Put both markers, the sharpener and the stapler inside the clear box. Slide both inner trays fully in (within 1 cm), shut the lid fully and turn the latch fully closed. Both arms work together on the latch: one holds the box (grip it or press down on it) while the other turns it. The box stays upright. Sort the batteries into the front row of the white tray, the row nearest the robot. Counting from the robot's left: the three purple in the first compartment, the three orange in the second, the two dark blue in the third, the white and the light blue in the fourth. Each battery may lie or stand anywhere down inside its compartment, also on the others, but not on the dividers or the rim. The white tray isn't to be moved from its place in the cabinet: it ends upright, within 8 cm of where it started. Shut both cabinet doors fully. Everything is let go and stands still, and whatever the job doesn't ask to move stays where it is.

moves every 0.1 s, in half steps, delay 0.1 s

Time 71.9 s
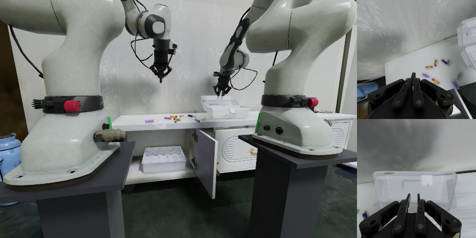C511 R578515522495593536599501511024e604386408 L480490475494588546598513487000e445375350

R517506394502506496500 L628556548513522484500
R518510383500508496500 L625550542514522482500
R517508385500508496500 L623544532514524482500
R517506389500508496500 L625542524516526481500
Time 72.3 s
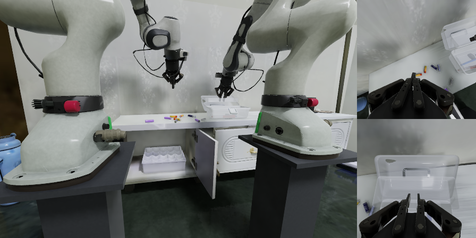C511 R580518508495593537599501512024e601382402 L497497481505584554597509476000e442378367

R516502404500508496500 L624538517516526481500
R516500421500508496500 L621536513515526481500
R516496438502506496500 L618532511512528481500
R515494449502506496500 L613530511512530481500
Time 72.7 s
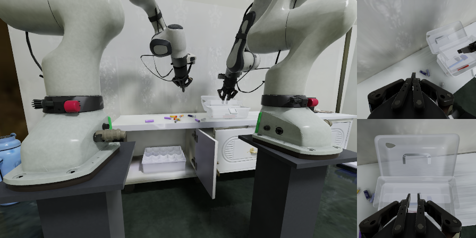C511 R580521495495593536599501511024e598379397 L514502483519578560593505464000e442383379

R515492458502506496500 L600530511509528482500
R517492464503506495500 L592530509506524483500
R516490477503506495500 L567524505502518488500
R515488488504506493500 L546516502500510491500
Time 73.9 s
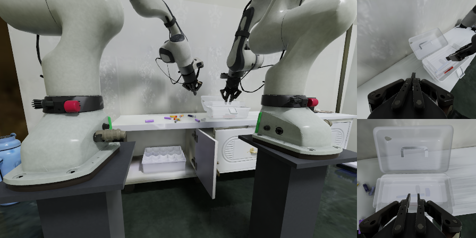C511 R583521488498593537600499508024e593377392 L529506484534572561587500451000e444390389

R495500502
R493502501
R493502501
hold
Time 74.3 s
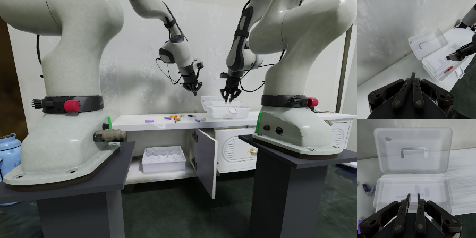C511 R582520488498593538600498509024e591377391 L529506484535572560587499451000e443391390

hold
hold
hold
hold
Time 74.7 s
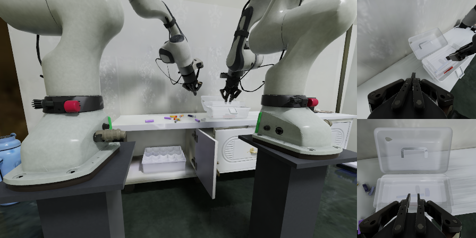C511 R583520488498593538600498509024e591377391 L529506484535572560587499451000e443391390

hold
R497502501
R498490504501500503476
R496478507501500503476
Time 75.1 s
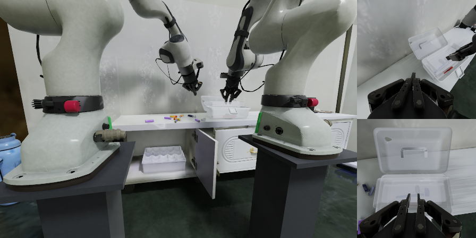C511 R582520488498593538600498509024e591376391 L529506484535572560587499451000e443391390

R506464523504496505476
R519454537509492505492e565502475
R528454555514488507500e573506490
R529456571518486509500
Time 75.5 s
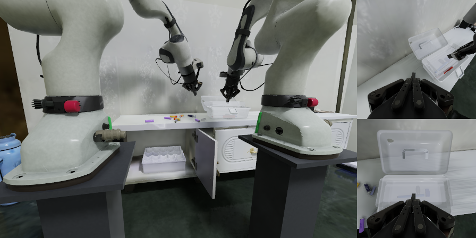C511 R584518489499592539599497510000e593376390 L529506484535572560587499451000e443391390

R520470578519482512500
R511484578519478512500
R518504592522472509500
R529520610524466506500
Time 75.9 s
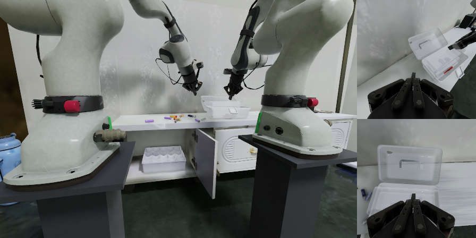C511 R590513499494587548598497518000e600378393 L529506484535572560587499451000e443391390

R550526616514458489500 L532502503
R567530618505454473500 L566504507
R572516596488454462500 L605508511
R571498572476458454500 L633514517
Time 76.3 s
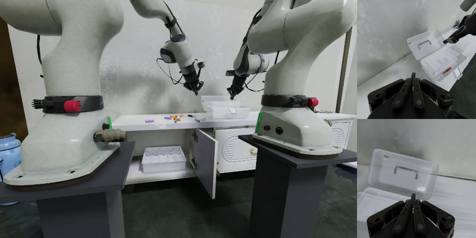C511 R599515513494586551592485537000e607383400 L534505484535571561587499451000e446392391

R575480550468458457500 L646524519
R584468539464456461500 L646530522
R586472533467454481500 L645532525
R587480536474454502500 L641532528
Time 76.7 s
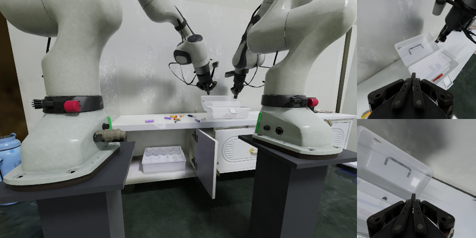C511 R609511519505594534577475559000e610384402 L555505485535571561587499451000e454398396

R581502544484452526500 L631534529
R574522552493450544500 L625538528
R561538561504450558500 L598552528
R549544566513452567500 L576564528495500504500
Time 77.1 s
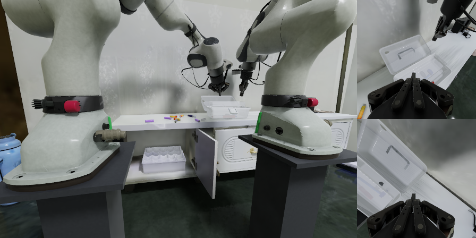C511 R621510521489597524561488578000e623392402 L573508488536570561587499451000e462408401

R535548568520454571500 L551574528495500504500
R524550567526456572500 L534580531495500504500
R512550565533458571500 L520576526497498505500
R506550562537460568500e616708510 L515568519499500506500
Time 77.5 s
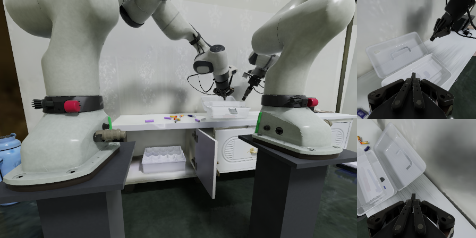C511 R624519527456587523542498591000e645412404 L579517491536571560587498451000e466416405

R497554557542464567500e589710510 L514556512
R494556555546468564500 L512548506502502505500
R476560555547472561500 L511532506502502505500
R463564558548476559500 L511522506
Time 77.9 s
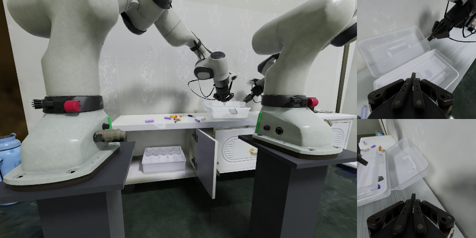C511 R621529531429566524524491597000e655437408 L579523492535572560587498451000e468421407

R447554558539486547500 L509518505
R440544559528494537500 L507518504
R445526550519500524500e478566538 L505518503
R457508541512502515500e479528532 L505518503
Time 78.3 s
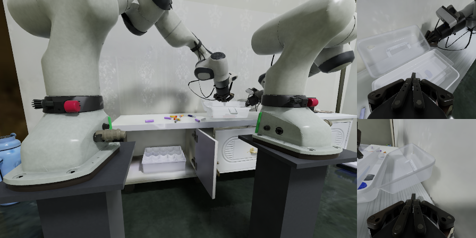C511 R608538538415547526519481596000e655456412 L580523492535572560587498451000e469422407

R479500532508502506500 L506518501
R493498523506502501500 L503518499
R509498514504504500500 L501518498
R515498506504504502500 L497518496
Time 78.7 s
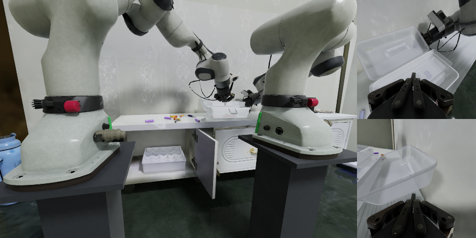C511 R602539542415545526518479596000e652458416 L581523493535571561587500451000e470422407

R520498501 L497518496
R520498501 L496518495
R520498501 L496518495
R520498501 L496518495
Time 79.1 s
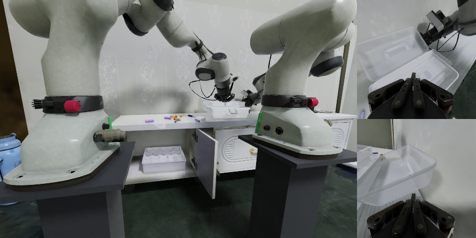C511 R602539542414544527519479596000e652458417 L581523493535571561587500450000e470422407

R518500500 L496518495
R517500498 L496518495
R511500497 L496518495
R506500497 L496518495
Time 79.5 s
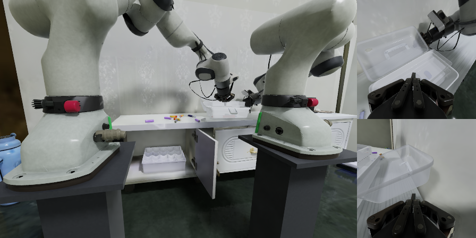C511 R604539542415544528520478596000e652458416 L581523493535571561587500450000e470422407

L496518495
R497498496e500494500 L496518495
R495498497e499494502 L496518495
R495500497 L496518495
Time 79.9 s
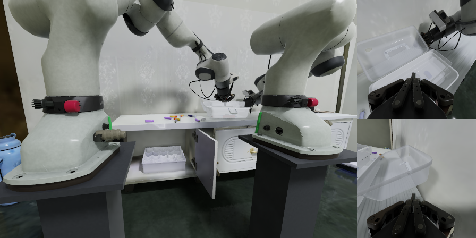C511 R605538542414543529521478595000e653458416 L581523493535571561587500450000e470422407

R496502495 L496518495
R495500497 L496518495
R496500498 L496518495
L496518495
L496518495
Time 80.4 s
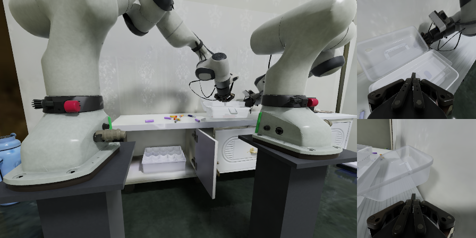C511 R604539542414543529521478595000e653458416 L581523493535571561587500450000e470422407

L496518495
L496518495
L496518495
L496518495
L496518495
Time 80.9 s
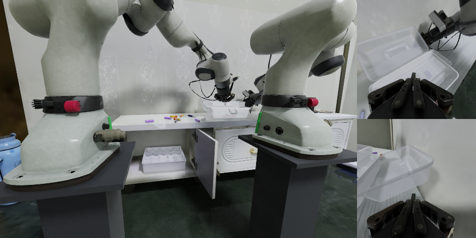C511 R604539542414544528520478595000e652458416 L581523493535571561587500450000e470422407

L496518495
L496518495
L496518495
R499468502502500505500 L496522495
R500438504505500512500 L496526495
R500408504503500513500 L496526495
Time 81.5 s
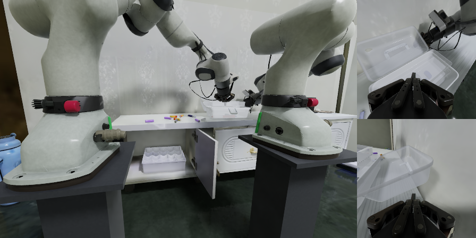C511 R604537542414542528520478595000e652456416 L581523493535571561587500450000e470422407

R504390502500498513500e508454488 L496526495
R508384493492496512500e506442489 L496526495
R506384483486494509500 L494526495
R508388472481494506500 L494526495
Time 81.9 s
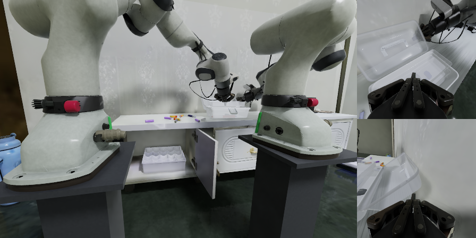C511 R604521543411538525519480596000e652450416 L581523493535571561587500450000e470422407

R507390465477492506500 L494526495
R507398452476492508500 L494526495
R508404441477492506500 L494526495
R511418427479494505500 L494526495
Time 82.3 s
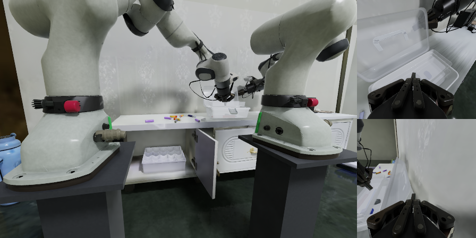C511 R605506537409539516514491599000e652441414 L581523493535571561587500450000e470422407

R510428415483496502500 L494526495
R510442411487496500500 L494526495
R507454412490498497500 L494526495
R506466422493498496500e512440437 L494526495
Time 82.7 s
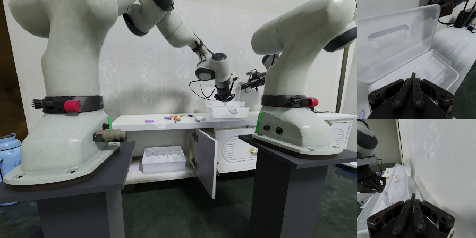C511 R606497527409540511511498599000e654433408 L581523493535571561587500450000e470422407

R503474434496500495500e508448446 L494524495
R502480449 L494492495
R501484460 L494460495
R503486468502500496500 L492434485497498501500
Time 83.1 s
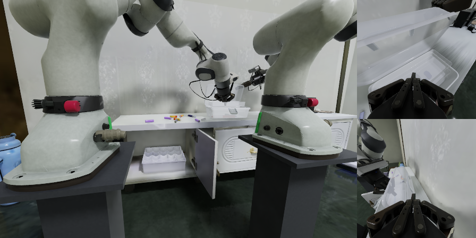C511 R606495518409541508510501600000e655426402 L581523493535572560587500450000e470422407

R505488473 L490410475
R506488476505500496500 L478412434505498498500
R506488476505500496500 L463426393508498497500
R506490476504500493500 L449454359513496496500
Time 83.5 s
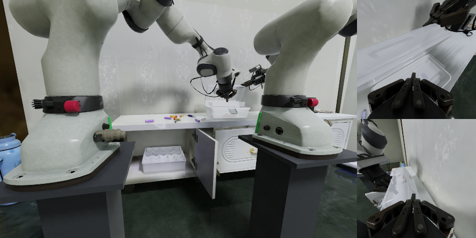C511 R606495514410542507509502600000e655424399 L584515489537570561586499449000e470417404

R507490474504500493500 L443472344517496493500
R508494468504498488500 L442492346522494491500
R509498460506498485500 L442506351525494490500
R509510444506496476500 L451534378532494485500
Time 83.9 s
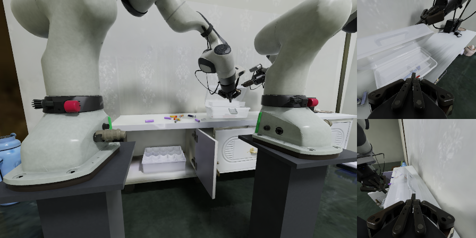C511 R606495510410544506508502600000e655420396 L581517468540563567586499450000e471407397

R510520429505496469500 L460556398537496481500
R504534419503498463500 L471568438536498478500
R496546412502500461500 L482576466533500479500
R488550419503502463500 L488568492525500482500
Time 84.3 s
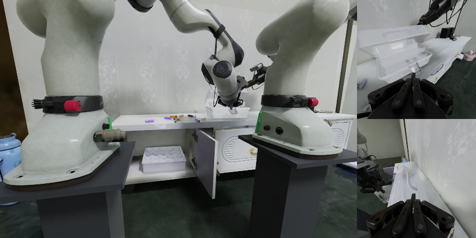C511 R606499501415553506508502600000e653413390 L578528456544544578587502450000e476408394

R483552428503504468500e459424449 L492560503519500485500
R482546443503504472500e462438460 L497540505514500487500
R483538455504506475500 L503522508513500489500
R487526473505504482500 L506500505508500488500e501520512
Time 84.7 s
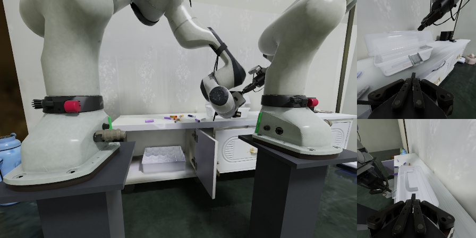C511 R602508490422562507511503599000e649405384 L577539456545535582587503451000e480417397

R492518485507504486500 L506488501505502491500e494506508
R501514498507502490500 L504482500502502492500
R503522499506500492500 L503478499499502493500
R503522499506498492500 L501478498499502493500
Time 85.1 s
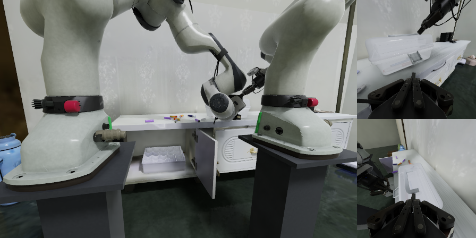C511 R600510489424565509513502599000e647402383 L578540457545532583587503451000e481420399

R503522499506498492500 L499480497499502493500
R503522499506498492500 L496484498
R503522499506498492500 L492488498
R503522499506498492500 L491490495
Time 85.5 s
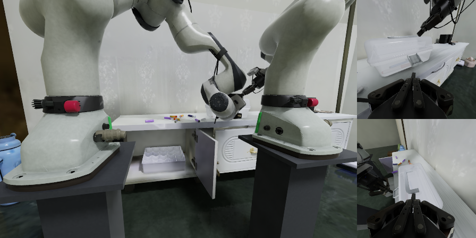C511 R600510489424565509513502599000e647402383 L579538457547531583587500451000e481420399

R503522499506498492500 L492494494
R503522499506498492500 L493494492
R503522499506498492500 L494492495
R503522499506498492500 L496492498
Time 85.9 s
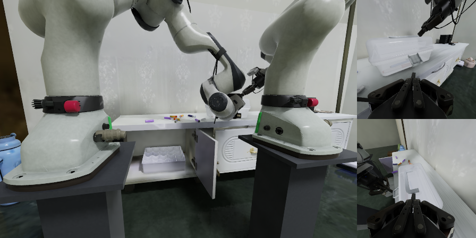C511 R600510489424565509513502599000e647402383 L578539456547531583587500451000e480419399

R503522499506498492500 L498492499
R503522499506498492500 L499494502
R503522499506498492500
R503522499506498492500
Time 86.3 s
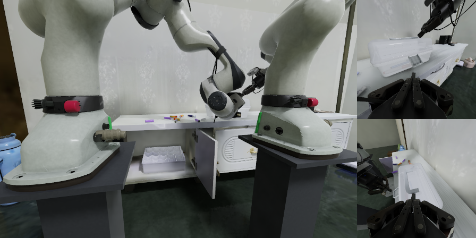C511 R600510489424565509513502599000e647402383 L578537456547531583587500450000e480418399

R503522499506498492500 L499504502
R503522499506498492500 L499506502
R503522499506498492500 L499504502
R503522499506498492500 L500504500
R503522499506498492500 L502504501
R503522499506498492500 L502504501
R503522499506498492500 L503504499
R503522499506498492500 L519516524
R503522499506498492500 L536528548
R503522499506498492500 L543528565
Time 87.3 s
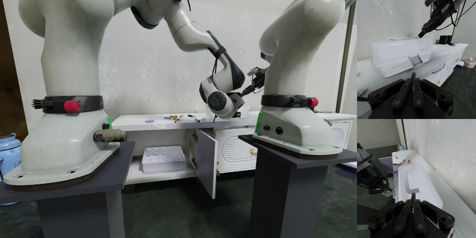C511 R600510489424565509513502599000e647402383 L578537458547531583587500451000e480419399

R503522499506498492500 L547528574
R503522499506498492500 L539528556
R501522498506498492500 L532524534
R501522498506498492500 L527514521
